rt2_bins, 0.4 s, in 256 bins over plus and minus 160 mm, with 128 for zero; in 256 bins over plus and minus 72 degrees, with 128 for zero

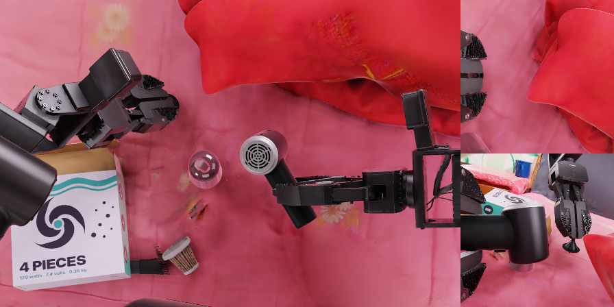R 277 -94 114, 13 91 -38, 21 -40 -89, 41. L 433 72 72, 28 -59 -76, -91 -42 -1, 6. Camera 169 -7 994, 19 -2 -98, -9 -100 0

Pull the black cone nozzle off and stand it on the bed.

0 128 128 128 128 128 128 255 129 129 110 128 128 128 255
